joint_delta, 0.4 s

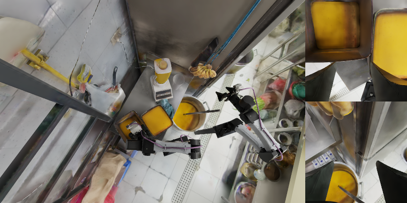R joints 7 34 29 -10 1 0, 273 -194 213, 96 12 -25, 12 -99 0, 83. L joints 69 76 69 -61 33 45, 161 455 182, 62 9 -78, 28 -95 11, 65. Camera 98 386 1156, 25 -7 -96, -30 -95 -1

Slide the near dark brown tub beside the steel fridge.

R500500500500500500501 L420348414438403453511
